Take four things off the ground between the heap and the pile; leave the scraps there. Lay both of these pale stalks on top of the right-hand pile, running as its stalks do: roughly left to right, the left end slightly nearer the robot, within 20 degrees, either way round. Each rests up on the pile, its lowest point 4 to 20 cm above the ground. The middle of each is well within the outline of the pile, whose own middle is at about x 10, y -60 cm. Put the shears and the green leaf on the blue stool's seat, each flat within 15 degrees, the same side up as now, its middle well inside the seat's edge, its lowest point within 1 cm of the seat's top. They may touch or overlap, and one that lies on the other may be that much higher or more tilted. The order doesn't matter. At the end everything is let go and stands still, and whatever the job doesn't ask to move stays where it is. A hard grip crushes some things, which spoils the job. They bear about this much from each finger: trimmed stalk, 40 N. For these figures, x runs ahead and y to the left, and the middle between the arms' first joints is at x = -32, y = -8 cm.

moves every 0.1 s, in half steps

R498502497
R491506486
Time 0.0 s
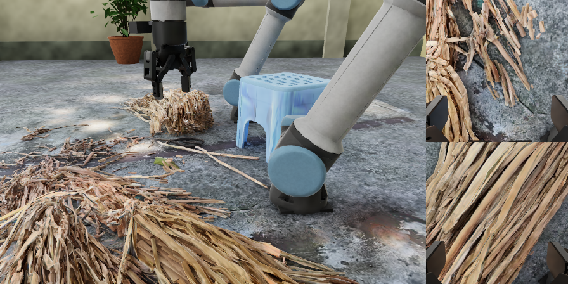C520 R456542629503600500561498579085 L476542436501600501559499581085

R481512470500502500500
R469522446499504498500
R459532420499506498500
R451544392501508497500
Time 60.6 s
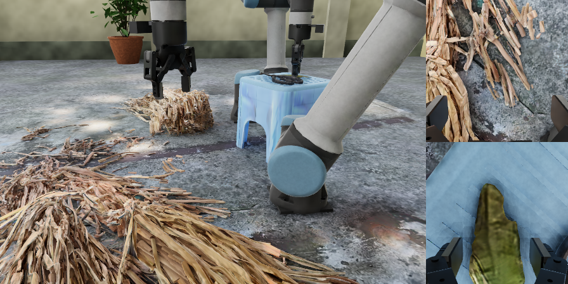C520 R573544544500600501467501406057 L476542436501600501559499581085

R499412498500500500510
R499388498499500498522
R500372500497500499522
R500382500497500499522
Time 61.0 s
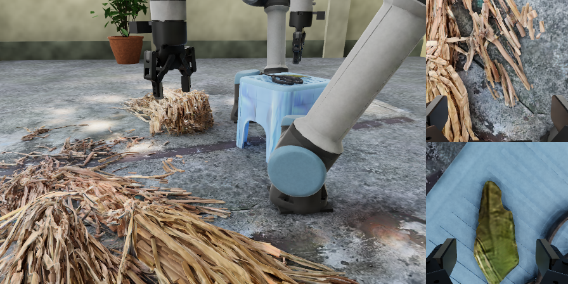C520 R573535544500600501467501406067 L476542436501600501559499581085

R500394500498500501518
R501424502500500500510
R501450502500500500506
R500470500
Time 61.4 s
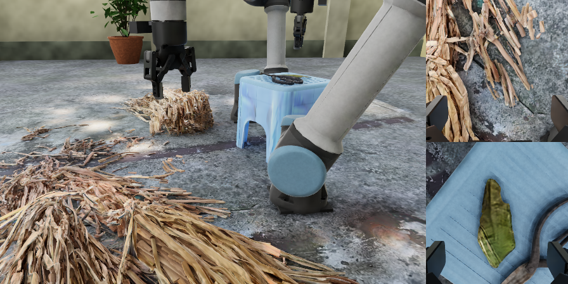C520 R573523544500600500467500406085 L476542436501600501559499581085

R500482500
R500488500
R500492500
R500494500
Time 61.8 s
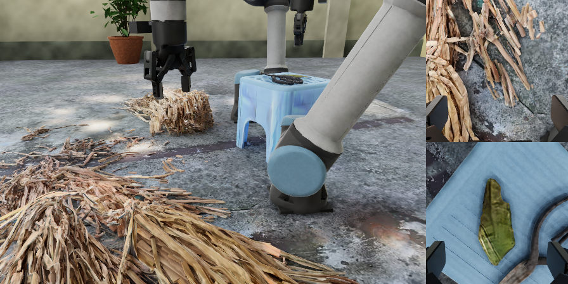C520 R573522544500600500467500406085 L476542436501600501559499581085

hold
hold
hold
hold
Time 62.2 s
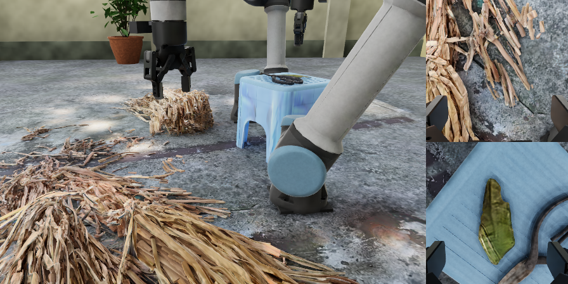C520 R573521544500600500467500406085 L476542436501600501559499581085

hold
hold
hold
hold
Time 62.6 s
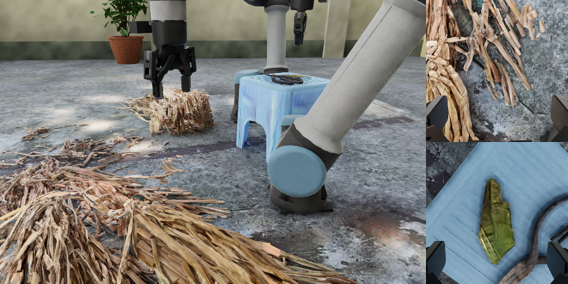C520 R573521544500600500467500406085 L476542436501600501559499581085

hold
hold
hold
hold
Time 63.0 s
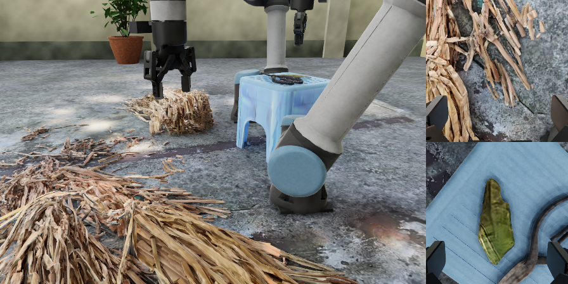C520 R573521544500600500467500406085 L476542436501600501559499581085

hold
hold
hold
hold
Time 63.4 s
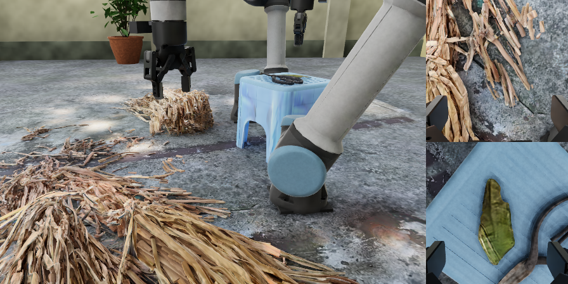C520 R573521544500600500467500406085 L476542436501600501559499581085

done
